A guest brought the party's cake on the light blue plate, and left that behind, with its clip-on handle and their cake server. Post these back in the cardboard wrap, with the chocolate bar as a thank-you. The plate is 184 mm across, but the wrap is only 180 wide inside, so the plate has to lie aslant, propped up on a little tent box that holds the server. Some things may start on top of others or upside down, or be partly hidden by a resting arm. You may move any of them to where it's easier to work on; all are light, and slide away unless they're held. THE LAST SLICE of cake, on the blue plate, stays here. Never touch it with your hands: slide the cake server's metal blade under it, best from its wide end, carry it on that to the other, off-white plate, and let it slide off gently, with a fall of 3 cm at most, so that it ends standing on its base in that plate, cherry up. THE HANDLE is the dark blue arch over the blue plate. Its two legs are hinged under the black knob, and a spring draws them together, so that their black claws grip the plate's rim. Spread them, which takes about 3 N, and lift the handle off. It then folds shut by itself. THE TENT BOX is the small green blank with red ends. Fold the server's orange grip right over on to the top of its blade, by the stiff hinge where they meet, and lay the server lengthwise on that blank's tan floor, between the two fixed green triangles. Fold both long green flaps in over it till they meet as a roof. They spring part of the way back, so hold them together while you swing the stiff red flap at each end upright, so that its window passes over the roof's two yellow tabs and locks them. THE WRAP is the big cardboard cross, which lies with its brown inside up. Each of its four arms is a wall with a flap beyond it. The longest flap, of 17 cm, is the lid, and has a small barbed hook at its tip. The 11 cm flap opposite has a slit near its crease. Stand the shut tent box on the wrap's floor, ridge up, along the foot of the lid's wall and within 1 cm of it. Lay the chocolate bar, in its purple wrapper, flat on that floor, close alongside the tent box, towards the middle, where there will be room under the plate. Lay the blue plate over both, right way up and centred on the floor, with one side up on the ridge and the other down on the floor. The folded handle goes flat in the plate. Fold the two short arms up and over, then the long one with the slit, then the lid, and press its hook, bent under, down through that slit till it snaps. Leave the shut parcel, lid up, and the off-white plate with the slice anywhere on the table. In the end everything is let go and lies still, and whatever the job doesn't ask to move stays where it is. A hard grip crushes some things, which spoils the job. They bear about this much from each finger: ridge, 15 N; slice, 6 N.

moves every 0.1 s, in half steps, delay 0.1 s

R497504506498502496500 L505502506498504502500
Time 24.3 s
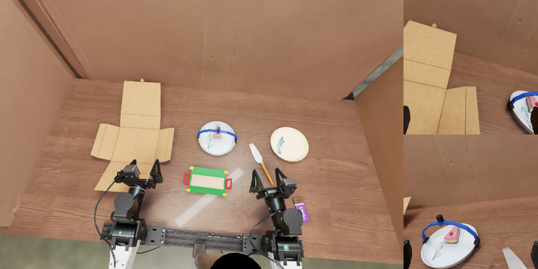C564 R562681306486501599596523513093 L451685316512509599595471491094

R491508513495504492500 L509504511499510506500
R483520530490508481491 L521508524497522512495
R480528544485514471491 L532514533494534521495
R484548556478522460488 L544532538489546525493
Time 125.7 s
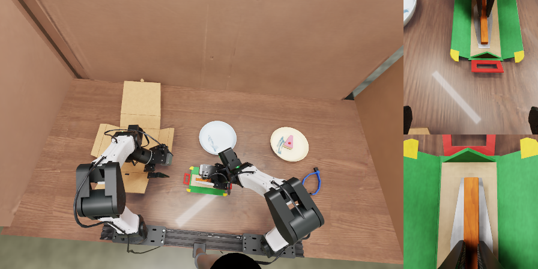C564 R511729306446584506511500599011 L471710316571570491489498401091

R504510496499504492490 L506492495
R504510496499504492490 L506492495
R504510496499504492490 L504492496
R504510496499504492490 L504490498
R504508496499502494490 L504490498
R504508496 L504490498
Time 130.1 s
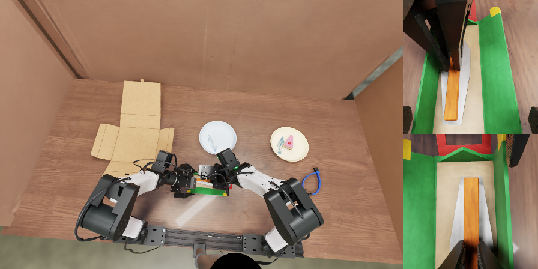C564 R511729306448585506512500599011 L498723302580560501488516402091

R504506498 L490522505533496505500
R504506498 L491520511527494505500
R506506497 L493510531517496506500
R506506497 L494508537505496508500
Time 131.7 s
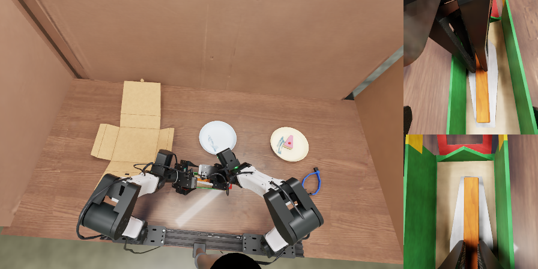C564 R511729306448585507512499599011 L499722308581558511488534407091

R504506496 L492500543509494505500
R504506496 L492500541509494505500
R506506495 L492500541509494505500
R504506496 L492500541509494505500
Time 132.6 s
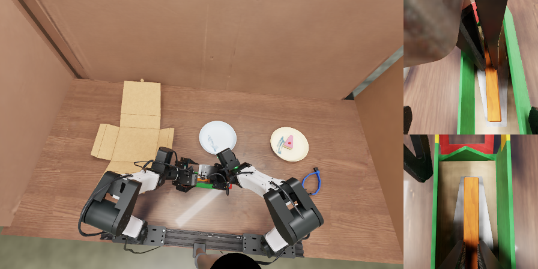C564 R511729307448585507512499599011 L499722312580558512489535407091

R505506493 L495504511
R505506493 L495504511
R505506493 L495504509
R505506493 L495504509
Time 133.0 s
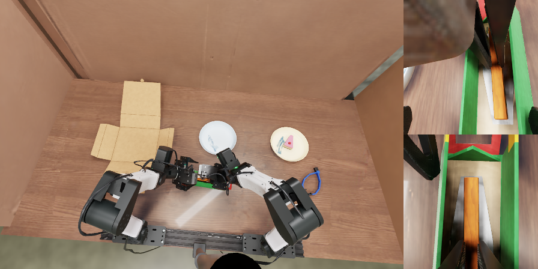C564 R511729307448585507512499599011 L499722313580558513489536408091

R505506493 L495504509
R503506494 L495504509
R505506493 L495504509
R505506493 L495504509
R503506494 L495504509
R505506493 L495504507
R505506493 L496504504
R505506493 L498504500
R505506493 L498504498
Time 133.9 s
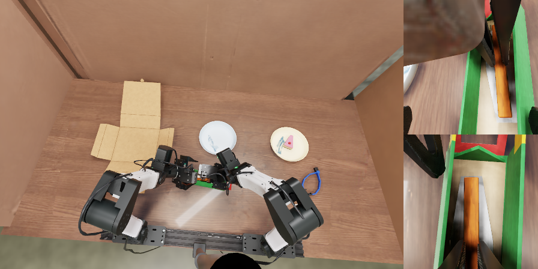C564 R511729307449585507512499599011 L499722314580559514489537408091

R505506491 L498504498
R503506494 L498504496
R503504494 L498504496
R503504494 L497502490
R503504494 L496500484
R503504494 L491490471
R503504494 L484478457
R503504494 L462462460496500500500
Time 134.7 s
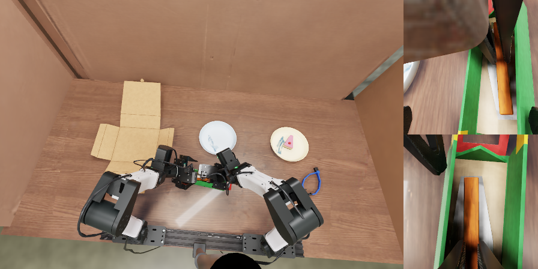C564 R511729307449585507512499599011 L498721314578560516490538408091

R503504494 L448456461490504499500
R503504494 L463464474493506495500
R503504494498500500514 L481472490491510495477
R503504494498500500505 L481492488478510500478
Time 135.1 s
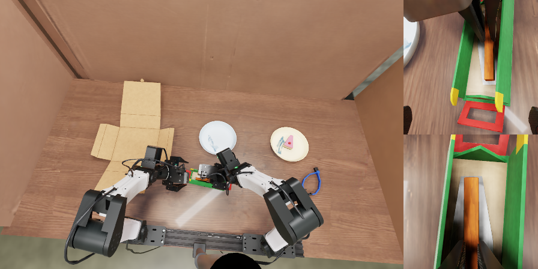C564 R511729307449585507512499599011 L488717311574566515492531405085

R506494495498500502509 L474512487466506503471
R504480502501500506500 L473526489464504504481
R506458503503498510500 L476526486468504503480
R509438507506498516500 L480522486472504505488
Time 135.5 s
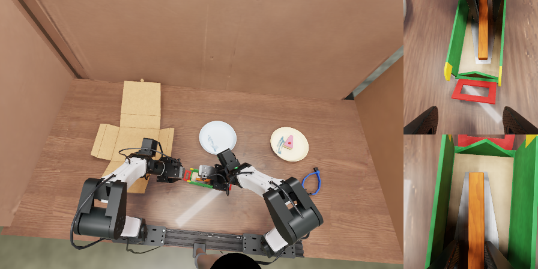C564 R512730305449586505512502599021 L482719312569572502491512401048

R505424514508498519500 L491514487480504502491
R494416519514496523500 L499508488488504497500
R488416519515494525500 L502504484489502495500
R482428522514494523500 L508500481491502493500
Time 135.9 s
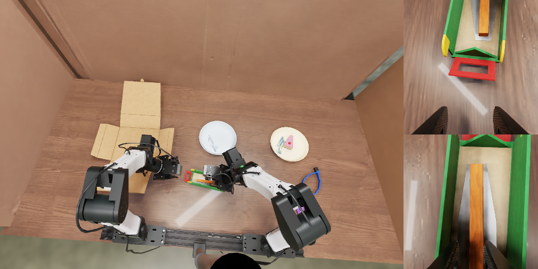C564 R516726303448586502514506599021 L478722312566575496490504401036

R482432524514494521500 L510498481491502493500
R483432526516494520500 L512498483491502493500
R483426530518496520500 L512498483491500493500
R481426532518496520500 L512498483493500493500
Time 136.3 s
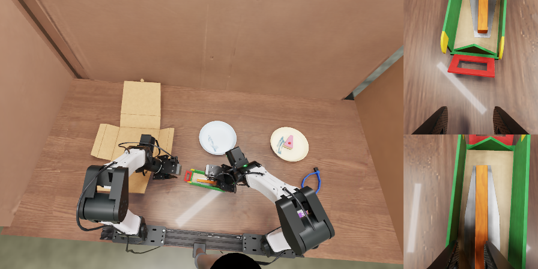C564 R517723303446584501513507599021 L477722312565575495489503401036

R479432530518496518500 L514498480491500491500
R477438532518496518500 L514498480491500491500
R477444531518496518521 L514498480491500491500
R479446530518496516521 L514498480491500491500
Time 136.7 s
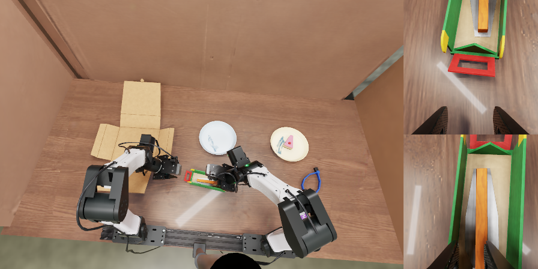C564 R518722302445583501513507599026 L477723312565576495489503401036

R481450528518496516530 L514498480493500491500
R481452528518496516520 L514498480493500491500
R483454528518498516527 L514498480491500491500
R483456526518498516518 L514498480493500491500
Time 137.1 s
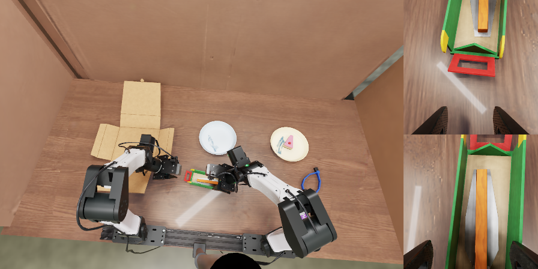C564 R518722303444583501513507599065 L477723312565576495489503401036

R484458522516498514520 L514498480493500491500
R486460518514496515512 L514496480493500491500
R486462518513496513510 L514496480493500491500
R486462518513496513500 L514498480493500491500
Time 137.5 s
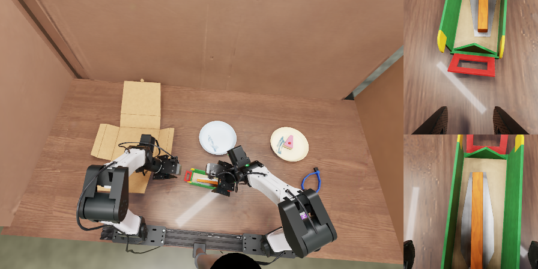C564 R517721304444583502513506599089 L477723312565576495489503401036

R486462518513498513500 L514496480493500491500
R486462518513498513500 L514496480493500491500
R486462516513498513500 L514496480493500491500
R486462516513498513500 L514498480493500491500
R486462516513498513500 L514498480493500491500
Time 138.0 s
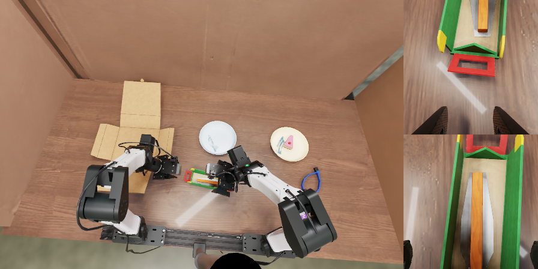C564 R517721304444583503513505599092 L477722312566575495489503401036

R486460518513498513500 L512498481493500493500
R486460518513498513500 L510500481493500495500
R486460518513498513500 L510500481493500495500
R486460518513498513500 L510500481493500495500
R486460518513498513500 L510500483493500495500
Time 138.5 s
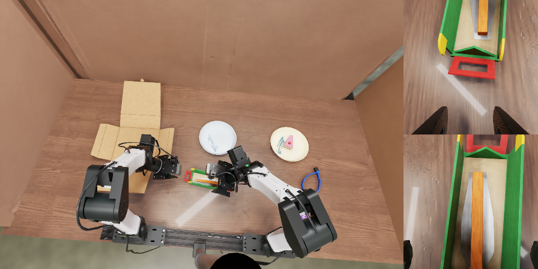C564 R517721304443582503513505599092 L478722312566575495489503401036

R487466513511498511500 L508500481493500495500
R491476509507498509500 L508500483493500495500
R495488507503498506500 L510500481493500495500
R497492506 L510500481493500495500
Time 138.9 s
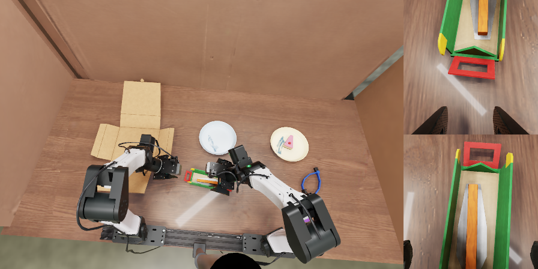C564 R516718305440580506512502599092 L478722312566575495489503401036

R497492506 L510500481493500495500
R497494506 L508500483493500495500
R497494506 L508500481493500495500
R497494506 L508500483493500495500
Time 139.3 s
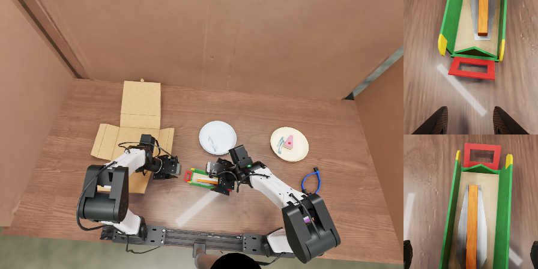C564 R516717305440579506512502599092 L478722312567574495489503401036

R497494506 L506502483494500497500
R497494506 L506502483494500497500
R497494506 L506502483494500497500
R497494506 L506502483494500497500
R497494506 L506502483494500497500
R499494506 L506502483494500497500
R499496506 L505502485494500497500
R498498504 L503502490
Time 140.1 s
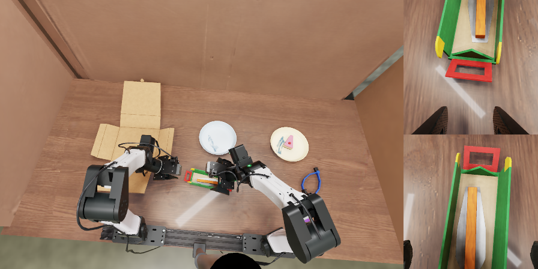C564 R516717305439579506511501599092 L478722311568573494489502401036

L503500494
L501502494
L502502496
R498502502502504500500 L502502496
R500508500500508500500 L502502496
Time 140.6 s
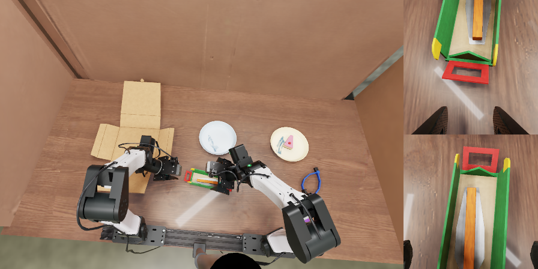C564 R515717306439579507511501599092 L479722311568573493489501401036

R501520494498516498500 L502502496
R504536483494524497500 L502502496
R509550475491522495500 L502502496
R511556473489516493500 L502502496
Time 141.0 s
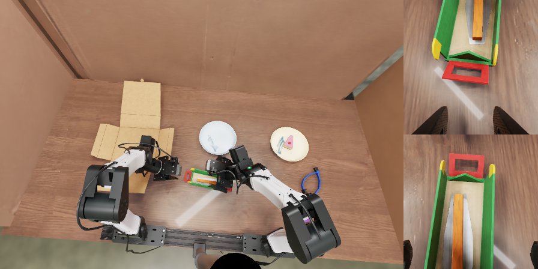C564 R514718308437576514517496598092 L479722311568573493489501401036

R512550477489510493500 L502502496
R510548477489506493500
R509546475487506491500
R511540475487504491500
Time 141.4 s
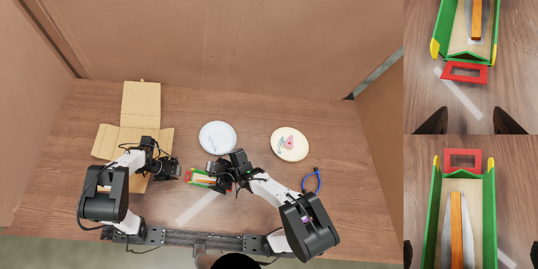C564 R514721308437576517521496598092 L479722310568573493489500401036

R510534477489504491486
R510532477489504493486
R510532477489504493492
R510532477489504493500
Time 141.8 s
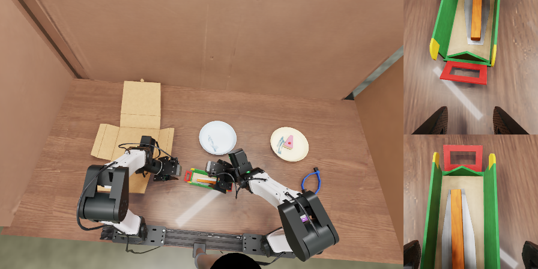C564 R514721308437576516521497598079 L479722310568573493489500401036

R509532475489502491500
R509532475489502491500
R508526481491502493484 L500512504500504500500
R508522483493502495484 L503524510500510500500
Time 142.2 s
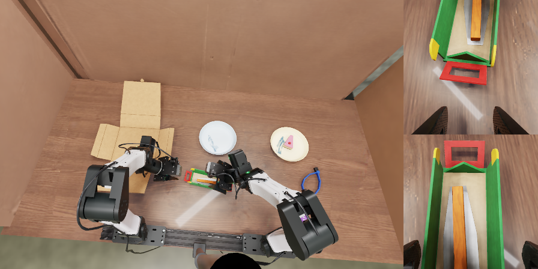C564 R515723308438577516522498598075 L479722310568573492489500401036

R508522481493502495476 L504532516502512500500
R508522483493502495483 L505526526508514499500
R506520483493502495492 L503512534514512501500
R506520483493502495484 L504508538516512500500
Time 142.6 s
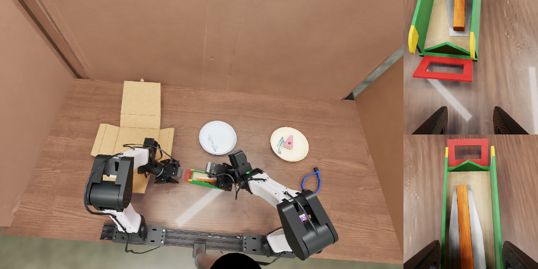C564 R515723307438577515522498598048 L479728308568572484486492401036

R507520485493502495484 L502508536516512500500
R507520485493502495491 L501506534516510500500
R507524485493502495494 L499504532516508500500
R507528485493502495494 L499502532514508501500
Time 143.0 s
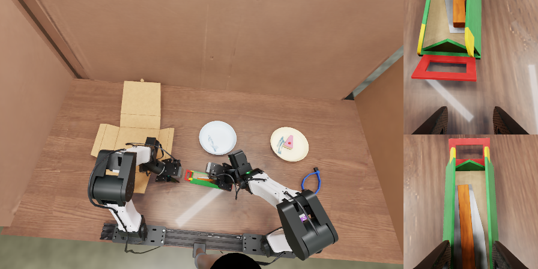C564 R515723307438577515522498598032 L480730309568572482482493402036

R507532485493502495500 L499500530514506501500
R506536483491502495500 L499498528514506501500
R508536479491502493500 L499496526514504501500
R510534477491502493500 L499496526512504501500
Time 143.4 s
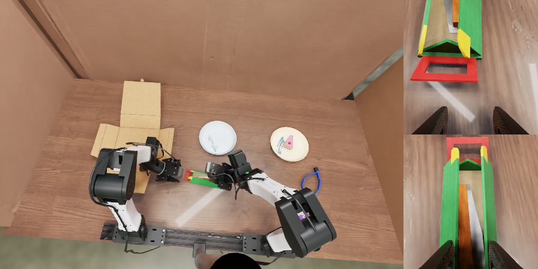C564 R515724308438577516522497598028 L480731309567572482481494402036

R510530477491502493500 L499496526512504501500
R510530477491502493500 L499496526512504501500
R510530477489502493500 L499496526512504501500
R510530477489502493500 L499496526512504501500
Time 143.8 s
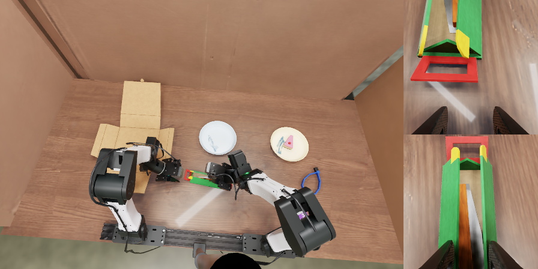C564 R514724308438576517522497598028 L480731309567572482481494402036

R510530477489502493500 L499496528514504501500
R510528477489502493500 L499496528514504501500
R510528477489502493500 L499496526512504501500
R510528477489502493500 L499494526512504501500
R510528477489502493500 L499496526512504501500
R510528477489502493500 L499496528512504501500
R510528479491502493500 L499496528512504501500
R509520485493500495500 L499496528514504501500
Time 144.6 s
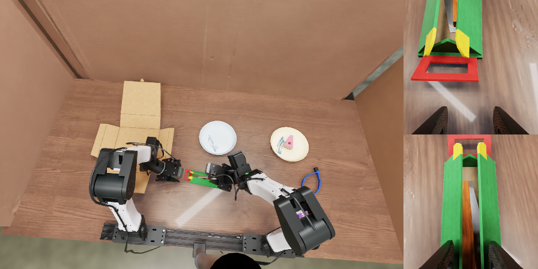C564 R515726307438577515522499598028 L480731310567572482480494402036

R505510493 L499496526512504501500
R506508495 L499494526512502501500
R506508495 L499496526512502501500
R506508495 L499496526512502501500
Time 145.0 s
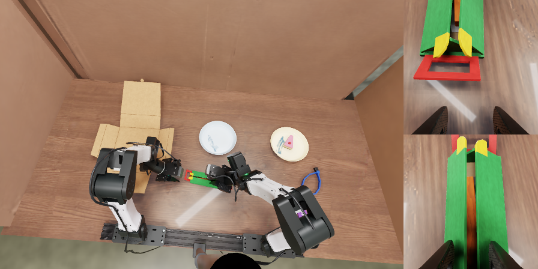C564 R515727306438578514522500598028 L480731310567572482480494402036

R506508495 L498494524512502501500
R506508495 L498494524512502501500
R506508495 L498494524510502501500
R506508495 L498494524510502501500
R506508495 L498494524512502501500
R506508497 L499496526512502501500
R506508497 L498494524512502501500
R506508497 L498494524510502501500
R506508497 L498494524510502501500
R504506498500502496495 L498494524512502501500
R506508497500502496495 L499494526512502501500
R506508495500502496495 L498494524512502501500
R504508496498500496495 L498494524512502501500
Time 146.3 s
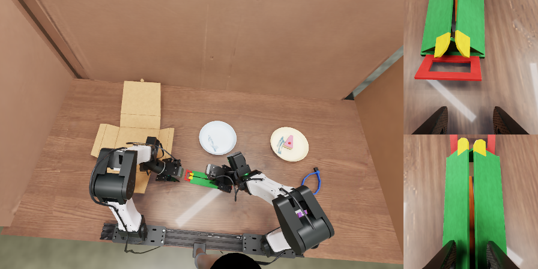C564 R515727306439578514522499598025 L480731310567572482480494402036

R503508494498500498495 L498494524510502501500
R504506496498500498495 L498494524510502501500
R503506494498500498495 L498494524512502501500
R503506494498500498495 L499496526512502501500
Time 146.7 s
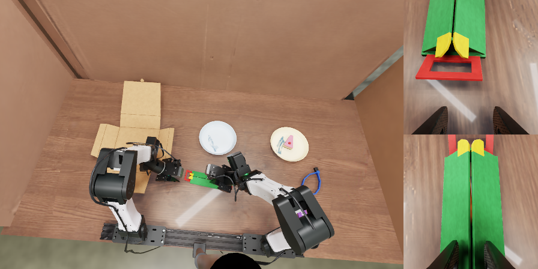C564 R515727306439578515522499597021 L480731310567572482480494402036

R504506496498500498495 L498494524512502501500
R503506494498500498509 L498494524512502501500
R504506496 L498494524510502501500
R504506496 L498494524510502501500
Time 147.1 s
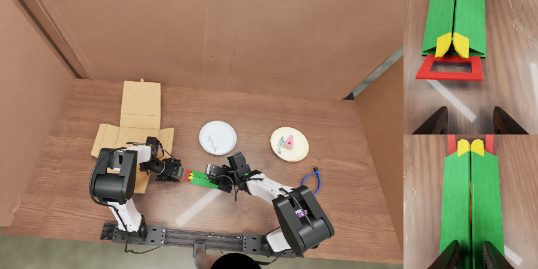C564 R515727306439578515522499597020 L480731310567572482480494402036

R504506496 L498494524512502501500
R504506496 L499496526512502501500
R504506496 L498494524512502501500
R504506496 L498494524512502501500
R504506496 L498494524510502501500
R504506496 L498494524510502501500
R504506496 L498494524512502501500
R504506496 L499496526512502501500
R504506496 L498494524512502501500
R504506496 L498494524512502501500
R504506496 L498494524510502501500
R504506496 L498494524510502501500
R504506496 L498494524512502501500
R504506496 L499496526512502501500
R504506496 L498494524512502501500
R504506496 L498494524512502501500
R504506496 L498494524510502501500
R504506496 L498494524510502501500
R504506496 L498494524512502501500
R504506496 L499496526512502501500
R504506496 L498494524512502501500
R504506496 L498494524510502501500
R504506496 L503496528510502501500
R504506496 L507496533512502501500
R504506496 L512498537512502501500
R504506496 L512498541510500501500
R504506496 L512498541508498501500
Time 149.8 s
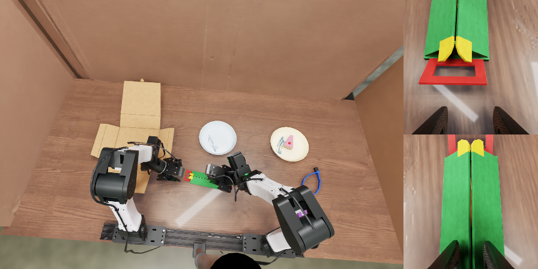C564 R515727306439578515522499597020 L481731311567572482479496402036

R504506496 L510496537508498501500
R504506496 L505494532508498501500
R504506496 L503494528510498501500
R504506496 L500494522510498501500
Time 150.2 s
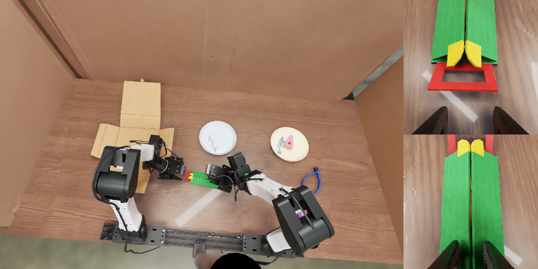C564 R515727306439578515522499597020 L482732312567572482480495402036

R504506496 L499492514510500501500
R504506496 L497492510508500501500
R504506496 L497490508508500501500
R504506496 L497490508508500501500
R504506496 L497492510508500501500
R504506496 L497492510508500501500
R504506496 L497492510508500501500
R504506496 L497492510508500501500
R504506496 L497492510508500501500
R504506496 L497492510508500501500
R504506496 L497492510508500501500
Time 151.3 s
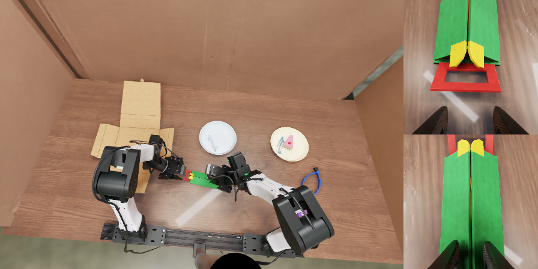C564 R515727306439578515522499597020 L482732312567572483480496402036

R504506496 L497492510508500501500
R504506496 L497494508506500501500
R504506496 L496498504
R504506496 L496500502
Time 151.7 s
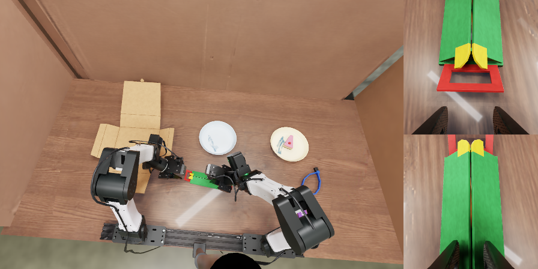C564 R515727306439578515522499597020 L483731313568572485480498402036

R504506496 L496500504
R504506496 L496500504
R504506496 L498500504
R504506496 L498498504
R504506496 L498498504
R504506496 L498498504
R504506496 L498498504
R504506496 L498498504
R504506496
R504506496
R504506496
R504506496 L504498502
R504506496 L510496501
R504506496 L514496501
R504506496 L518498498
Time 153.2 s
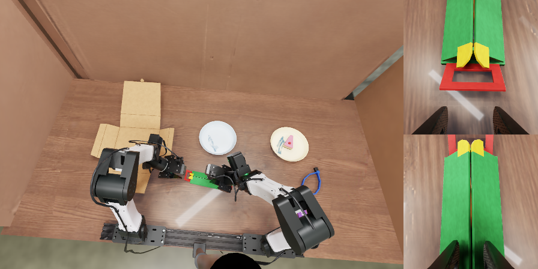C564 R515727306439578515522499597020 L483730314567573486480500402036

R504506496 L519500494
R504506496 L517500492
R504506496 L515496490
R504506496 L513492491
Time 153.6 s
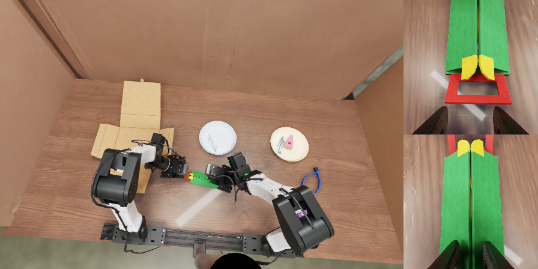C564 R515727306439578515522499597020 L485730314567573487480501402036

R504506496 L511490491
R504506496 L515486490
R504506496 L521484490
R504506496 L523482490497502494500
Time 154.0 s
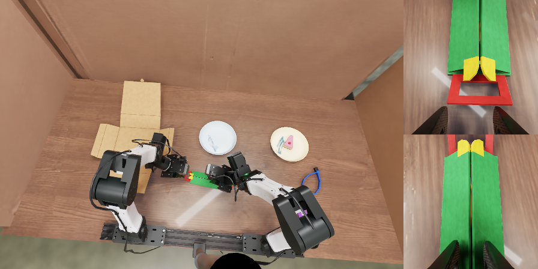C564 R515727306439578515522499597020 L485729314565575488480501402036

R504506496 L527482487495502492500
R504506496 L533482485495502490500
R504506496 L535480484493500491500
R504506496 L538478482493500489500
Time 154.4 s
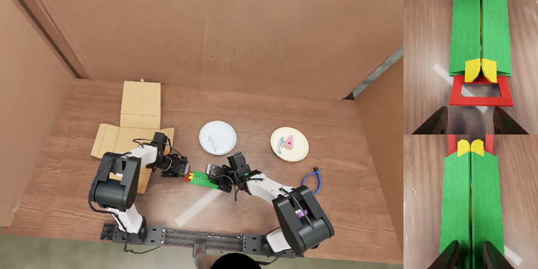C564 R515727306439578515522499597020 L485728315563577489480502402036

R504506496 L542478480491500487500
R504506496 L542482480490502485500
R504506496 L542486480490502485500
R504506496 L544488479491502487500
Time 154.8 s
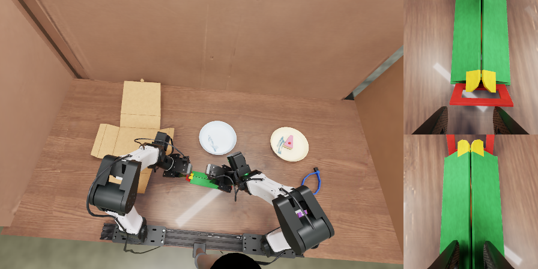C564 R515727306439578515522499597020 L487726314563577489481502402036

R504506496 L544490479493502487500
R504506496 L542492478491502489500
R504506496 L536492478491502489500
R504506496 L532492479491502491500
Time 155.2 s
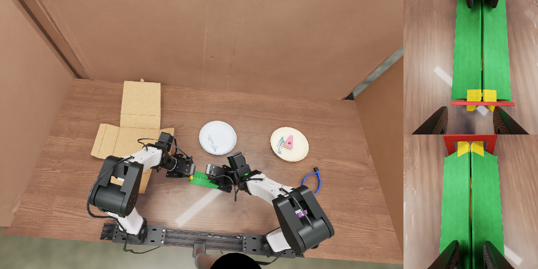C564 R515727306439578515522499597020 L491726314564576489480503402036

R504506496 L534492478491502491500
R504506496 L540492478493502489500
R504506496 L544490477493504487500
R504506496 L500500500500500500500
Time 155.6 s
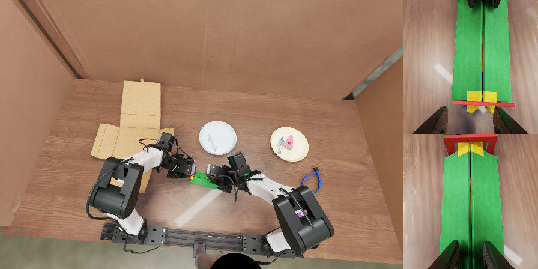C564 R515727306439578515522499597020 L491726314562578490482503402036

R501506494
R501506494
R501506494
R503506494 L490500501
R503506494 L478500504
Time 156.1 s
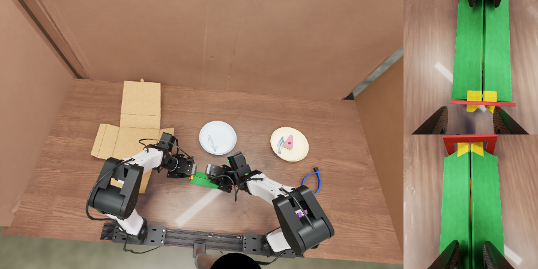C564 R515727306439578515523499597020 L491726314562578491482503402036

R501506494 L481500506
R501506494 L481496508
R501506494 L483494508
R503506494 L483492512502500500500
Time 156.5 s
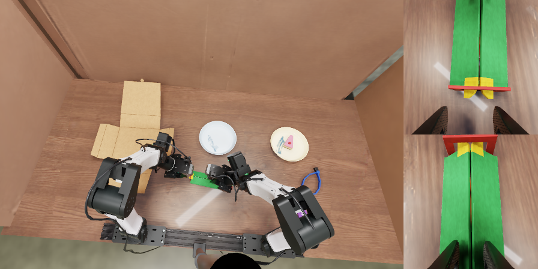C564 R515727306439578515523499597020 L488726314562578490482502402036

R503506494 L486490516
R501506494 L486488516
R501506494 L484486516
R501506494 L486486516
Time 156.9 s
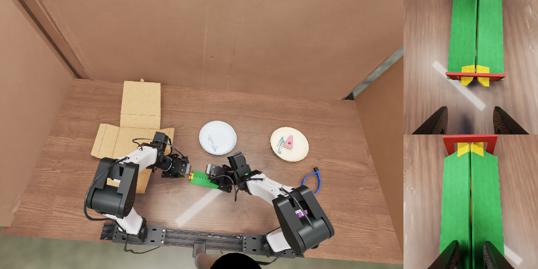C564 R515727306439578515523499597020 L485725313562578489482501402036

R503506494 L491488515
R503506494 L495488515
R501506494 L497490514
R501506494 L499490514
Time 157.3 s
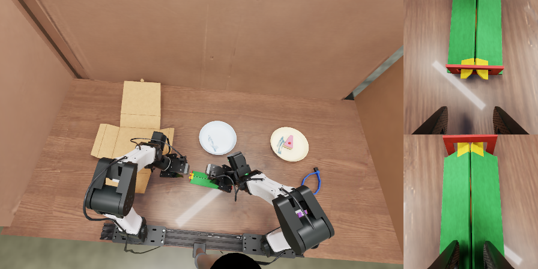C564 R515727306439578515523499597020 L484725314562578489481501402036

R503506494 L499490514
R503506494 L499490514
R501506494 L499490514
R501506494 L499490514
R501506494 L499492512
